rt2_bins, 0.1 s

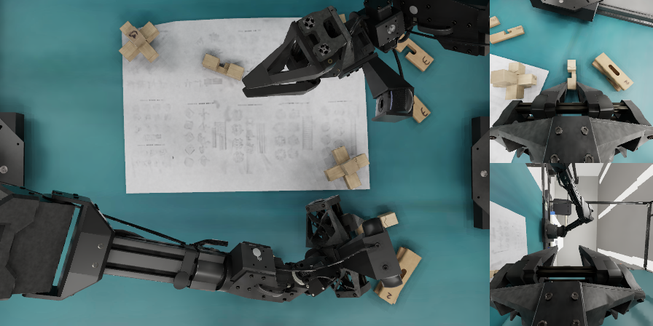R 97 -5 232, -50 87 0, 1 1 100, 48. L -99 -189 16, 24 -66 -71, -94 -33 0, 19. Camera -4 6 698, 2 0 -100, 1 -100 0

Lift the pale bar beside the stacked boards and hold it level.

0 128 128 128 128 128 128 61 129 129 141 129 128 132 255
